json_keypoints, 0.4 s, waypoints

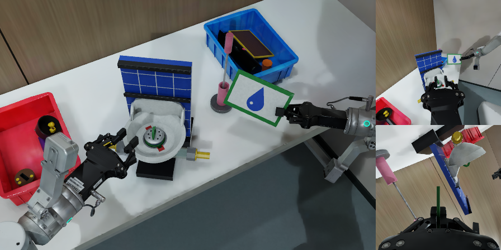R 496 -161 158, 67 73 -11, -62 63 47, 4. L 533 178 234, 46 -88 -8, -89 -46 0, 23. Camera 151 252 830, 50 -26 -83, -46 -89 0
{"right": {"points": [415.8, -249.0, 171.2, 503.7, -168.6, 152.4, 489.0, -153.4, 163.7]}, "left": {"points": [477.9, 283.9, 244.0, 514.3, 168.0, 233.8, 552.3, 187.8, 233.9]}}

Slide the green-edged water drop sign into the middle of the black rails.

{"right": {"points": [449.5, -207.8, 244.9, 524.3, -119.5, 211.6, 508.4, -107.6, 213.4]}, "left": {"points": [477.9, 283.9, 243.9, 514.1, 167.9, 233.7, 552.4, 187.9, 233.8]}}
